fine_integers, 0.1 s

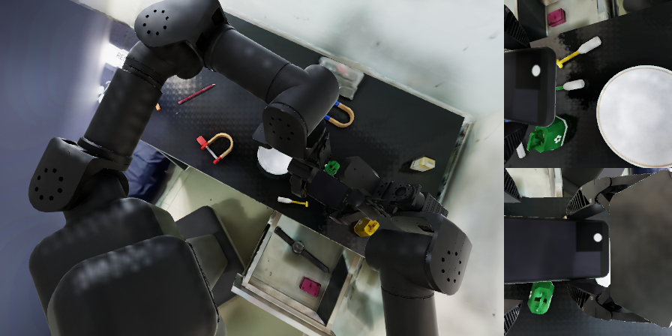R 456 -13 142, -17 35 -92, 89 45 0, 94. L 425 43 121, 16 -30 -94, 89 46 0, 78. Camera 228 19 808, 11 19 -98, 87 -49 0
45561,-1278,14194,-14644,-23715,-3017,9397,42542,4321,12147,14698,24170,-2581,7809

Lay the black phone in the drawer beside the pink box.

45327,-1115,13296,-14662,-23703,-2871,9440,42521,4297,12140,14682,24180,-2566,3810
